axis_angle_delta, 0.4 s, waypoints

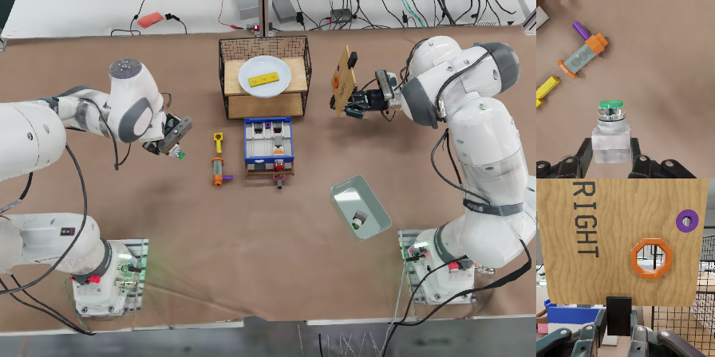R 500 -237 137, -3 100 0, 100 3 0, 26. L 327 315 173, 0 0 -100, -79 61 0, 39. Camera -185 17 1055, 40 -1 -91, -4 -100 -1

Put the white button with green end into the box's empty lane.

right gripper: 0.0
left position: 2.6 -15.8 1.2; rotation: 0.01 -0.02 -1.00 27.8; gripper: 0.0
